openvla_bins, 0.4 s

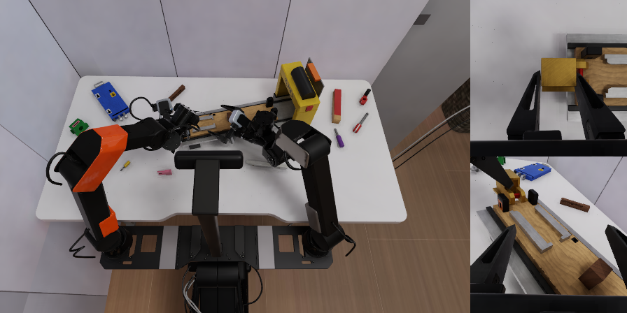R -61 -126 961, -88 -38 28, 44 -87 21, 97. L -209 -98 951, -17 -27 95, 97 -23 11, 35. Camera 896, 2 -46 -89

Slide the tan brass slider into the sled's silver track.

128 128 128 128 128 128 255 137 125 129 128 128 128 0
